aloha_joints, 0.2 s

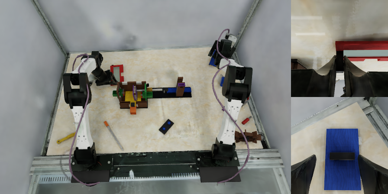R joints -9 136 100 9 11 14, 636 -441 62, 83 -34 -45, -44 -89 -15, 76. L joints -1 135 108 -59 15 -96, 474 220 20, 8 -26 -96, 100 8 6, 12. Camera -194 7 963, 51 2 -86, -2 -100 -4
[-0.022, 2.355, 1.890, -1.028, 0.269, -1.674, 0.13, -0.166, 2.379, 1.746, 0.158, 0.188, 0.242, 0.83]

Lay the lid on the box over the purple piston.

[-0.022, 2.355, 1.890, -1.028, 0.269, -1.674, 0.00, -0.175, 2.450, 1.810, 0.124, 0.183, 0.232, 0.70]
